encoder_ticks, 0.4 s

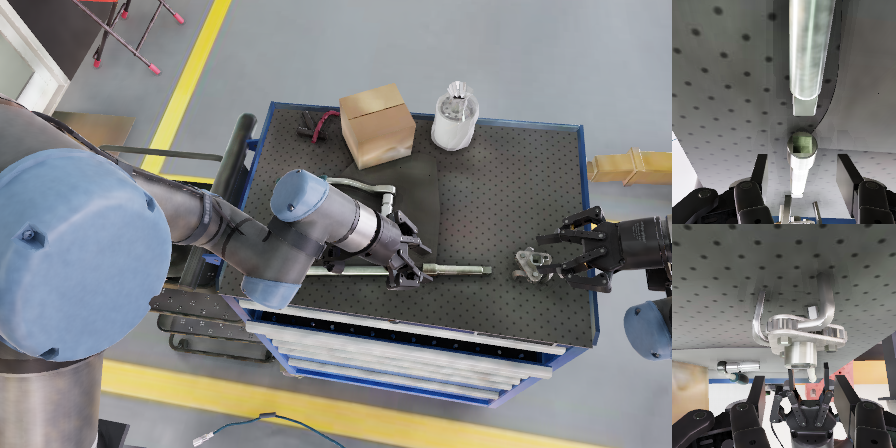R joints -69 -131 -130 21 142 125, 447 -216 78, 0 85 -52, -100 -1 0, 48. L joints -115 -128 -119 1 58 -130, 420 -27 33, 8 -63 -78, 99 13 -1, 48. Camera 75 2 816, 45 16 -88, 18 -98 -9
1266,561,571,2286,3669,3475,48,736,586,688,2059,2705,566,48

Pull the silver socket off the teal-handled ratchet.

1377,714,585,2071,3474,3290,48,713,663,877,1627,2938,676,35
